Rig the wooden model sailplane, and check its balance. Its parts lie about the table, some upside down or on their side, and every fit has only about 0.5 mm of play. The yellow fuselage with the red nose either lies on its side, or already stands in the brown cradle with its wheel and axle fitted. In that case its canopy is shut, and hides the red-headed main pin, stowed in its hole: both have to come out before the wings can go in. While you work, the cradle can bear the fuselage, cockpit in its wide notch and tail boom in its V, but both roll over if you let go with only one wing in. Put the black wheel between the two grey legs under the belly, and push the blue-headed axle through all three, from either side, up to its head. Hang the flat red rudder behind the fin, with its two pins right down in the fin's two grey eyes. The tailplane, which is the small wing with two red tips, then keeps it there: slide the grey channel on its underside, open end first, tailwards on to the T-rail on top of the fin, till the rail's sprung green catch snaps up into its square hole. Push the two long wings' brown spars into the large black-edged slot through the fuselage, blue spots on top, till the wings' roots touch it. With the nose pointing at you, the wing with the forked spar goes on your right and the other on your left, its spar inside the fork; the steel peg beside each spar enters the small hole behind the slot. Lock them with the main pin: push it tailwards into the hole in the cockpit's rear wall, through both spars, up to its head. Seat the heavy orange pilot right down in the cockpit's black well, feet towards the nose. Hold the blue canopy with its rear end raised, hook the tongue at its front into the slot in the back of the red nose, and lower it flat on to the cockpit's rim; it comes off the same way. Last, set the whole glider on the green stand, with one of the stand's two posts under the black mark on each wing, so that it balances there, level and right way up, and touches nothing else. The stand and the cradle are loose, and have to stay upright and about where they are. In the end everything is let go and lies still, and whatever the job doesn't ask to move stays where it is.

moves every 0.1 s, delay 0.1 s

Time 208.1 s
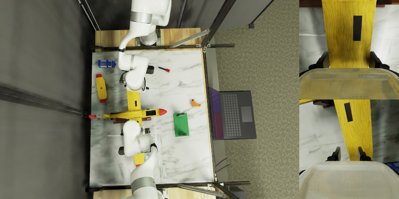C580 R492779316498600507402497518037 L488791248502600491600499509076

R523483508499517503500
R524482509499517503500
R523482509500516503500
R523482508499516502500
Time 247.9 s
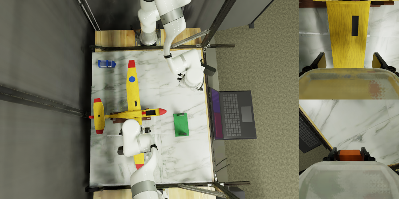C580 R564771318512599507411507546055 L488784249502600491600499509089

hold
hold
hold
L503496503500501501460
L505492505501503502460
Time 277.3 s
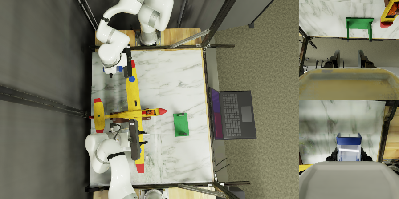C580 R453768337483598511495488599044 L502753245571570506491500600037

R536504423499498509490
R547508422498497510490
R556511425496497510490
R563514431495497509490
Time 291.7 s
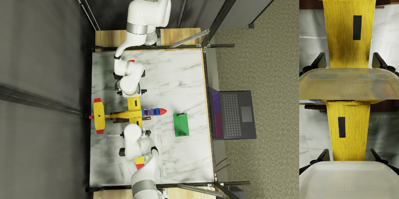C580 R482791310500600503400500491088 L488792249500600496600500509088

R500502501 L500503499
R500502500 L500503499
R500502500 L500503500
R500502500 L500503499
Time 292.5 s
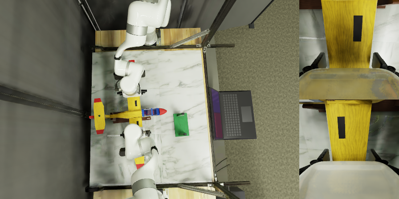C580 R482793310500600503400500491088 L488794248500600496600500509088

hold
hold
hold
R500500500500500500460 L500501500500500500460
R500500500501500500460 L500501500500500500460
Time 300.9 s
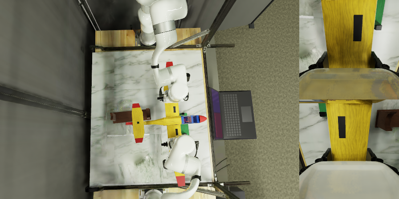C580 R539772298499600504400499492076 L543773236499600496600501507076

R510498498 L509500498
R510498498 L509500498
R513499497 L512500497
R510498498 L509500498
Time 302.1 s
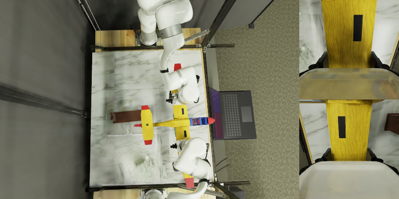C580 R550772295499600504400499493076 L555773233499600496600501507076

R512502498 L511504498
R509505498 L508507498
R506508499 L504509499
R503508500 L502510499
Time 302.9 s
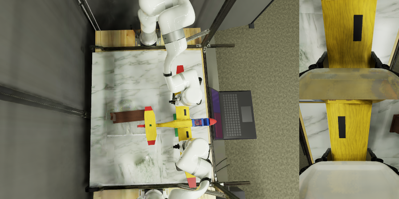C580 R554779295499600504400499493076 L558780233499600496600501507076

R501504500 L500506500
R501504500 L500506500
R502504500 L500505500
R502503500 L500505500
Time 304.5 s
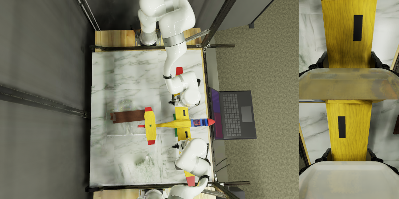C580 R554785295499600504400499493076 L558786233499600496600501507076

R502501500 L500502500
R501501500 L500502500
R501500500 L500502500
R502500500 L500502500
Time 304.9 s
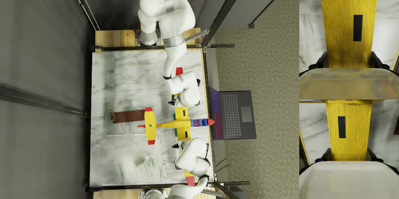C580 R554786295499600504400499493076 L558787233499600496600501507076

R502499500 L500501500
R501498500 L500500500
R501498500 L501499500
R502498500
R502498500
R502497500
R502497500
R501498500
R502499500 L500500500
R502500500 L501502500
L501502500
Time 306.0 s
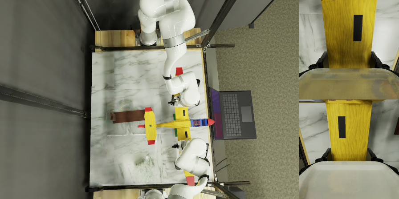C580 R554787295499600504400499493076 L558788233499600496600501507076

R502500500 L501502500500501499490
R502501500500500499490 L501502500
L501502499
R501500500 L501501500
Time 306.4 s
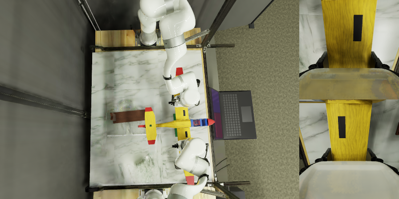C580 R554788295499600505400499493076 L558789233500600496600500506076

R501500500 L501502500
R501501500 L501502500
R501501500 L501502499
R501501500 L501502499
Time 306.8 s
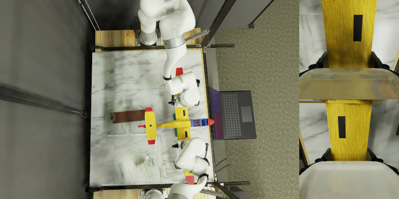C580 R554789295499600504400500493076 L558790233500600496600500506076

R501501500 L501502500
R501501500 L501503500
R501501500 L501502500
L500501499
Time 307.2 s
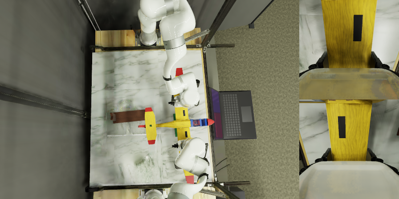C580 R554790295499600505400499493076 L559791233500600496600500506076

R501500500 L500501500
R501500500 L501502500
R501501500 L501502500
L500501499
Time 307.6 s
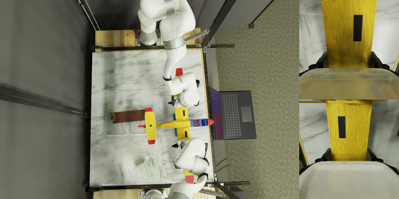C580 R554791295499600505400500493076 L559792233500600496600500506076

R501500500 L500502499
R501500500 L501502500
R501501500 L501502500
L500501500
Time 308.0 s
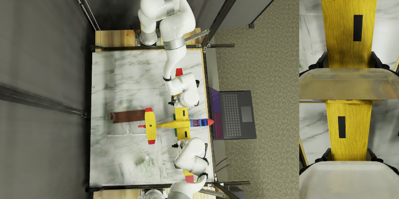C580 R554791295499600505400500493076 L559793233500600496600500506076

L500500499
L501500499
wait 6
R501498500499500499514 L500500500500500500514
R501498500499500499513 L500500500500500500514
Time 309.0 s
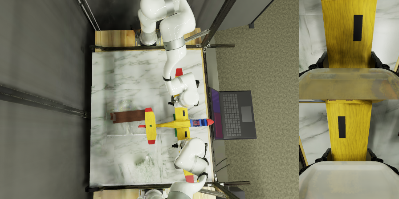C580 R554792295500600504400500493076 L559793233500600496600500506076

R500498500500500499512 L501500500500500500512
hold
hold
hold
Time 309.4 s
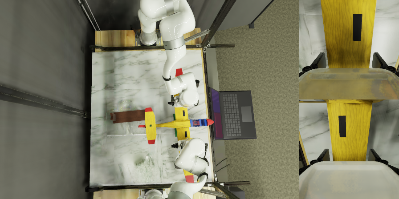C580 R554791295500600504400501493088 L559793233500600496600500506089

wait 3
R500499500 L500498500
R500497500 L500497500
R500490500 L500490501
R501485499 L500485501
R501475497 L500475502
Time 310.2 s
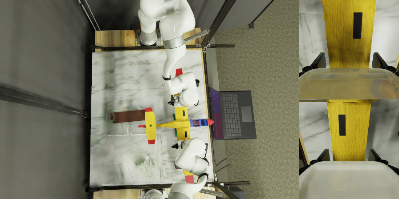C580 R554788295500600505400501493088 L559790233500600496600500506089

R500468497 L500468502
R501459496 L501459504
R501456496 L501456504
R501458496 L501458505
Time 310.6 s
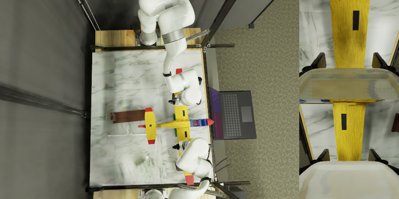C580 R554773295500600505400501493088 L558775232500600495600501506089

R501462496 L501462504
R501473497 L501472503
R501481497 L501481503
R500491499 L500491501
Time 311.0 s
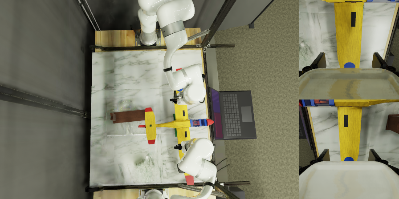C580 R555762295500600505400501493088 L559764233500600496600500506089

R500496499 L500496501
hold
hold
hold
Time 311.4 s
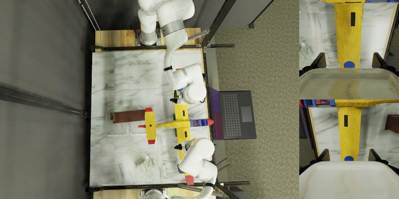C580 R555761294501600504400501493088 L559763233500600496600500506089

hold
hold
hold
hold
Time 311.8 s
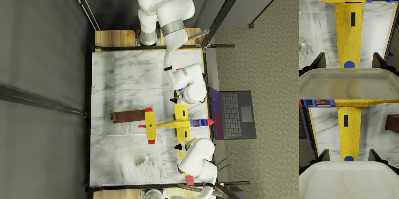C580 R555761294501600504400501493088 L559763233500600496600500506089

hold
hold
hold
hold
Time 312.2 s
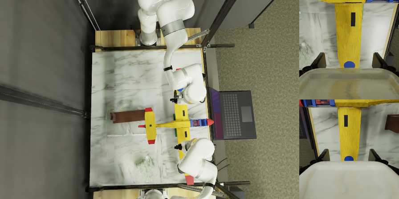C580 R555761294501600504400501493088 L559763233500600496600500506089

hold
hold
hold
hold
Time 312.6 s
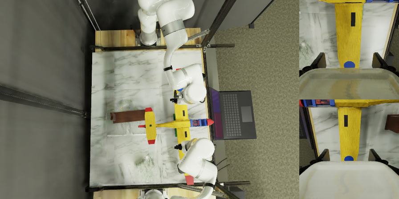C580 R555761294501600504400501493088 L559763233500600496600500506089

done
